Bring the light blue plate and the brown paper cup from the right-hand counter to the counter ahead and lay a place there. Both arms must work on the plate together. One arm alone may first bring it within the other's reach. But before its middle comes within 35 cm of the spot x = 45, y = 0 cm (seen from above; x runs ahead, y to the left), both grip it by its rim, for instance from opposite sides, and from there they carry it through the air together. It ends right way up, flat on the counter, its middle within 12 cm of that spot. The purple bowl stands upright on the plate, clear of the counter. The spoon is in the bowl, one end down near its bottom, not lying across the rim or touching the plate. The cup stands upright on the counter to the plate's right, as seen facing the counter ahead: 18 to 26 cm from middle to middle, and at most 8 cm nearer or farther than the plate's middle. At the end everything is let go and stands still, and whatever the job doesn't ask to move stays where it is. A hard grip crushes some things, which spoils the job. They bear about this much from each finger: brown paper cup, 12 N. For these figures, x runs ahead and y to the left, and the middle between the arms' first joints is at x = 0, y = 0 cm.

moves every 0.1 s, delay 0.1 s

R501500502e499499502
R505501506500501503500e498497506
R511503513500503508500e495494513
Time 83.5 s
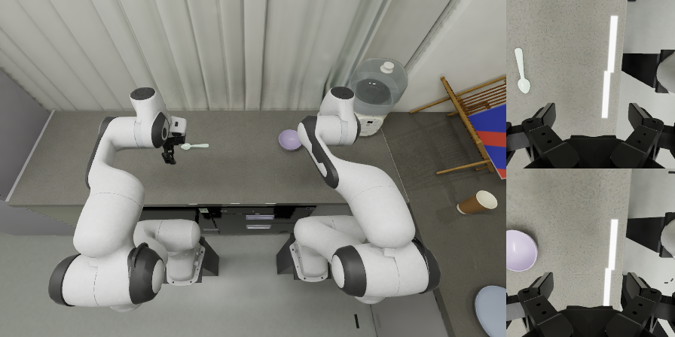C561 R571708387499600501502501400085e576637267 L425708382500600500503500400085e427639262

R520505523501505513500e492489523
R532508534502507518500e490485535
R547510543504509521500e491481547
R564513549506512523500e494479557
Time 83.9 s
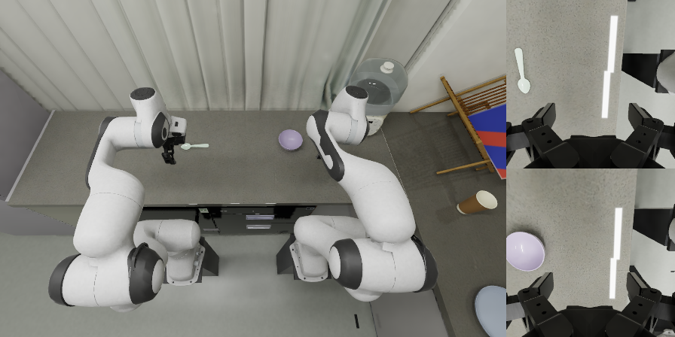C561 R578708393486599505495505400085e574635272 L425708382500600500503500400085e427639262

R584515552510515523500e500479566
R607518551514519522500e507481571
R631522543517523519500e517484575
R600519530512517512500e517489558
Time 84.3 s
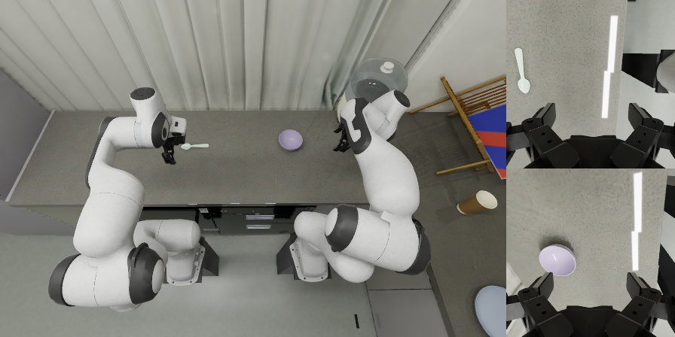C561 R606712406467591524473515405085e574631285 L425708382500600500503500400085e427639262

R617523517514520508500e525493558
R638527502516525504500e533497557
R609522499513520503500e527499544
R638531474513525500500e538502546
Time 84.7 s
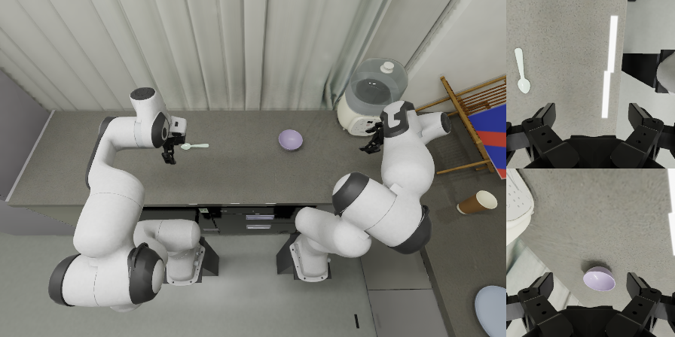C561 R643718407469584545450526417085e580629299 L425708382500600500503500400085e427639262

R658539447513530495500e548506544
R625532456510524495500e540506535
R640541422507528491500e549511534
R594530447504519493500e536509525
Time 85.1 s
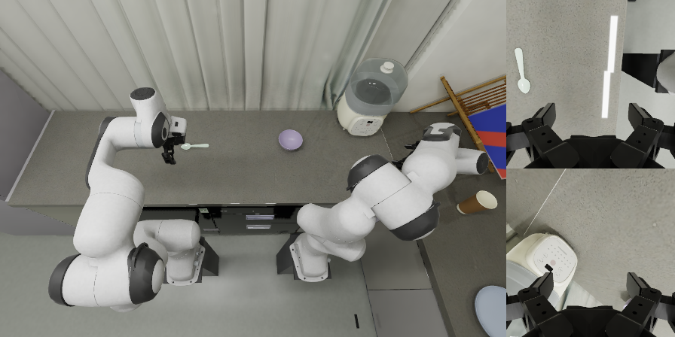C561 R683726389488578561431537438085e590630307 L425708382500600500503500400085e427639262

R613538412503525489500e546514523
R580530436501517492500e536511518
R599541391499525489500e548517515
R571532419498518492500e538514511
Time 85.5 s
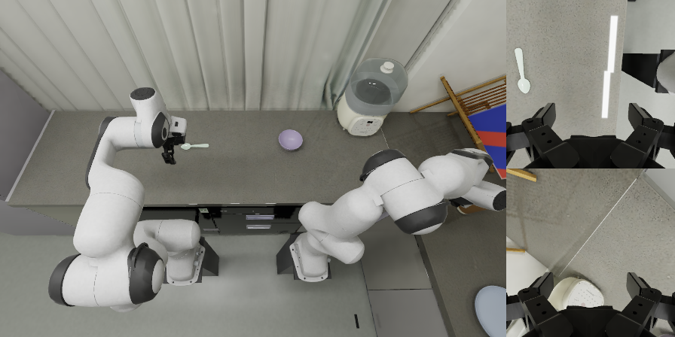C561 R710734365510577563422546457085e599632311 L425708382500600500503500400085e427639262

R582541375495525489500e548520507
R558532410496517492500e537516506
R562540368492523489500e545521501
R543531405493516492500e535517502
